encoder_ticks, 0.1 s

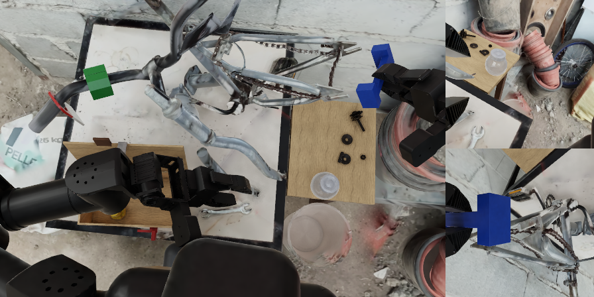R joints 52 -92 -62 -112 2 -23 45, 484 -279 362, 56 49 -67, 40 55 73, 18. L joints -35 63 -57 -146 -14 3 -49, 238 -19 211, 2 -76 -65, -43 58 -70, 51. Camera 155 13 1051, 22 2 -98, 9 -100 0
2640,997,1339,778,2074,1782,2563,18,1647,2766,1400,388,1887,2085,1487,51

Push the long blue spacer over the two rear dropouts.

2654,949,1291,796,2121,1737,2549,0,1647,2766,1400,388,1887,2085,1487,52
